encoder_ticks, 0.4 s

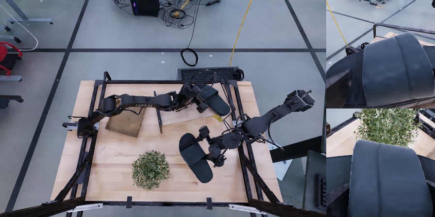R joints 29 64 46 -19 11 -17, -134 -138 214, -20 79 -58, 81 47 36, 67. L joints 10 138 116 -1 -22 -9, 167 -199 197, 50 -79 -35, -85 -53 1, 80. Camera -251 4 931, 41 1 -91, 1 -100 -1
2374,2779,2574,1832,2177,1851,67,2163,3618,3366,2040,1801,1948,80

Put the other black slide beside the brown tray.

2374,2779,2574,1832,2177,1851,28,2167,3639,3399,2027,1803,1949,80
